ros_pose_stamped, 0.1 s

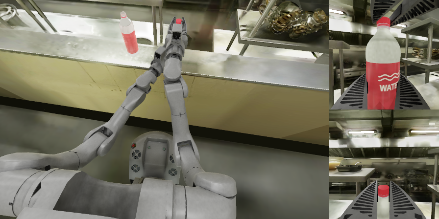R 621 -115 275, 100 -2 1, -2 -100 0, 30. L 628 -118 132, 89 -46 1, -46 -89 1, 81. Base. Camera -55 -111 747, 39 4 -92, 10 -100 0
right_pose: {position: {x: 0.6215, y: -0.1147, z: 0.2746}, orientation: {x: 0.704, y: -0.008, z: 0.710, w: 0.008}}
right_gripper: {position: 0.0303}
left_pose: {position: {x: 0.6278, y: -0.1184, z: 0.1316}, orientation: {x: 0.685, y: -0.162, z: 0.690, w: 0.169}}
left_gripper: {position: 0.0805}
base: {forward: 0.0000, left: 0.0000, turn_left: 0.000}

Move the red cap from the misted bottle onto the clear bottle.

right_pose: {position: {x: 0.6215, y: -0.1158, z: 0.2697}, orientation: {x: 0.707, y: 0.030, z: 0.706, w: -0.032}}
right_gripper: {position: 0.0196}
left_pose: {position: {x: 0.6259, y: -0.1205, z: 0.1286}, orientation: {x: 0.683, y: -0.180, z: 0.681, w: 0.190}}
left_gripper: {position: 0.0403}
